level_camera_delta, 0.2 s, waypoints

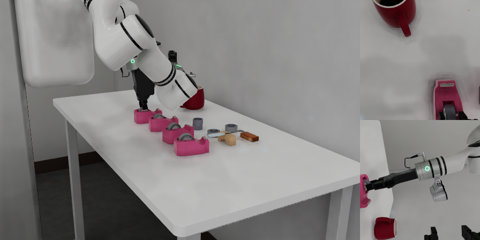R -28 200 1249, -9 -4 100, 5 -100 -3, 45. L -133 376 1411, 17 98 7, 37 0 -93, 29. Camera 440, 0 29 96, 100 0 0

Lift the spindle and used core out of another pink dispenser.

R500500500500500500501 L500505500500500500499
